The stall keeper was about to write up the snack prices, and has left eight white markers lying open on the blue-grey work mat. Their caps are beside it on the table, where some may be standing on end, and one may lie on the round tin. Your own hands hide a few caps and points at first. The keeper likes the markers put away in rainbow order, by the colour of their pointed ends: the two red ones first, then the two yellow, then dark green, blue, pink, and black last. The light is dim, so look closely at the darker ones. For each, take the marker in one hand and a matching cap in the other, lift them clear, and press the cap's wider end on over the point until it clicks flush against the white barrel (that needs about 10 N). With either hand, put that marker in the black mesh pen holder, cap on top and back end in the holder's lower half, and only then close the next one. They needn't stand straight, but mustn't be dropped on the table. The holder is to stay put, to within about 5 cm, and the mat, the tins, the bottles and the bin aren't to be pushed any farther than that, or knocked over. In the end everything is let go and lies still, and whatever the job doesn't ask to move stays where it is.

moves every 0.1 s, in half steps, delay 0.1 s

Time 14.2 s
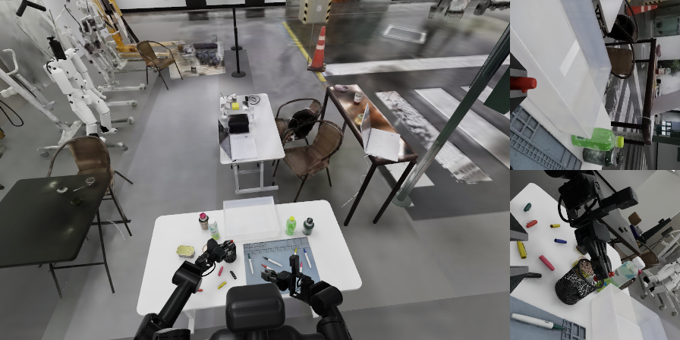C545 R506793363417534544555558560025e585773263 L463809411564531570574499433012e403767292

hold
R502500502498498498500 L500500500500500500518
R504502504499498494500 L500500500500500500518
R512500519500496478500 L498498498500500500514
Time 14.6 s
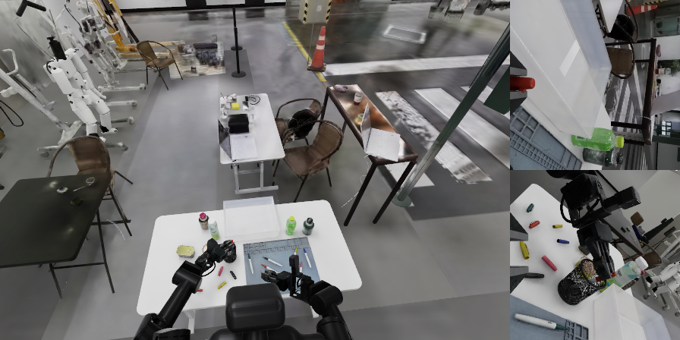C545 R506794362417536543556558560025e586773265 L463809411564531570574499433020e403767292

R518500524500492464500 L496496496
R524492539501486452500 L480482482
R527496545498482441500 L467468468
R530508554497478439500 L452470459499502512500
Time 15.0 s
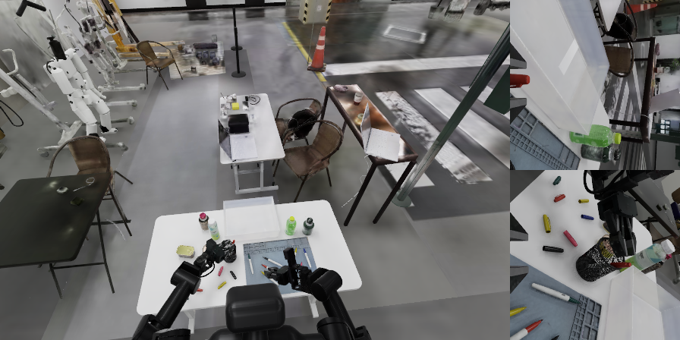C545 R511796367429561536567541563025e588771281 L461806408565530570573499432028e400766290

R528520553494476441500e522432665 L451480452496504522500
R531554552493474439500e535404657 L440490443494508538500
R543582553489474436500 L433498432491514549500
R532596536484472440500 L424502423488520557500
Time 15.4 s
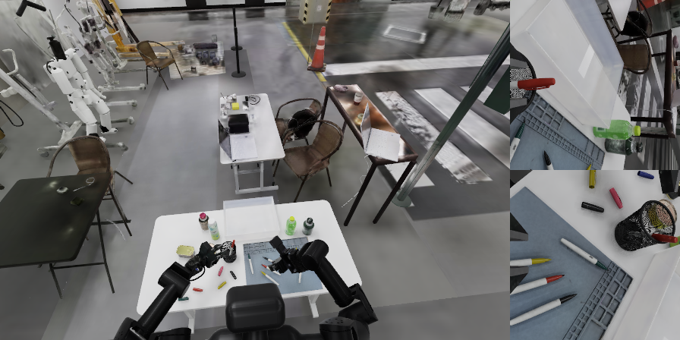C545 R517805376456587522567516573025e589760312 L451802397561546565569510429028e387756283

R527598529482470442500 L422504419485524561500
R517586514482472448500 L422516419484528559500
R511572507485476456500 L424526423482530556500
R511546505489484471500e444452552 L422546421480532554500
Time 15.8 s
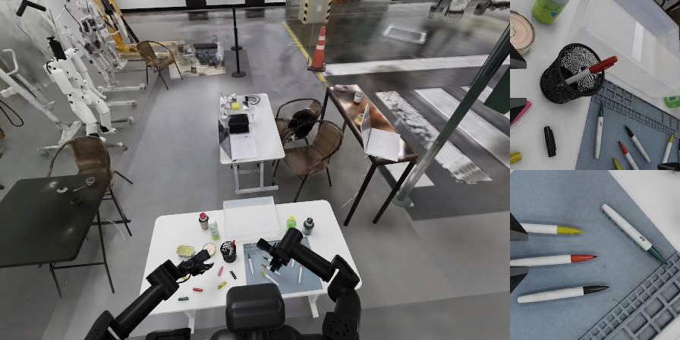C545 R520825380492600502553502585025e578746333 L433807378542579545543527414028e373738281

R510524505494492483500e466460535 L424554421478534552500
R513506511501498490500 L428564426475536550500
R508500505 L437564435473536545500
L456562457472534539500
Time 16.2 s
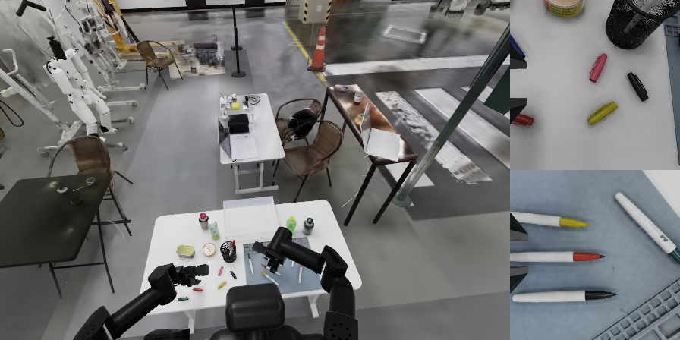C545 R521829381499600500550500587025e572740339 L419817364522595524512521403028e371733282

Re501478512 L477558473470536535500
Re500474514 L495542493477528524500
R511498511 L502528504486518517500
L501514506493508507500
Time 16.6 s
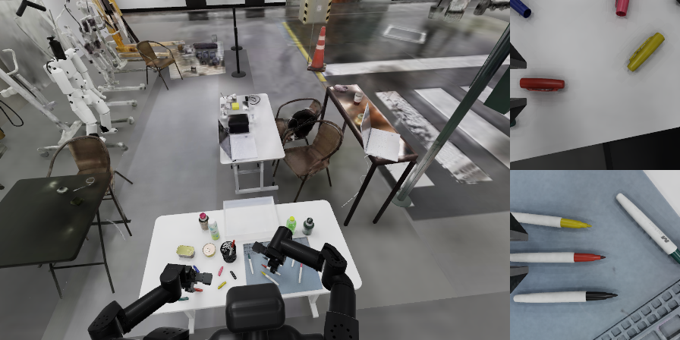C545 R522829381500600500550500587025e572738340 L414828359502600502487502401028e375738288

L504506502
Re501480510
Re501480510
R507498507
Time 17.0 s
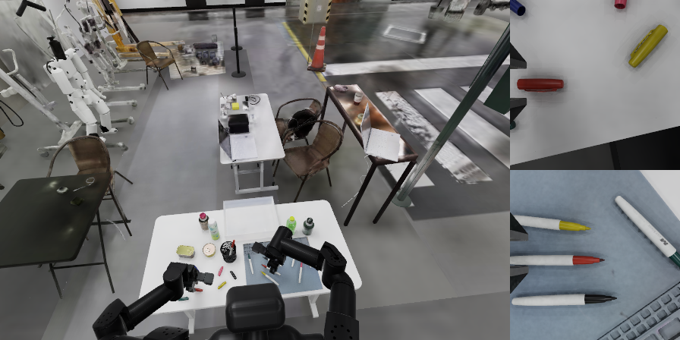C545 R521829381499600500550501587025e572737341 L414829359500600500485500401028e376739290

hold
hold
hold
hold
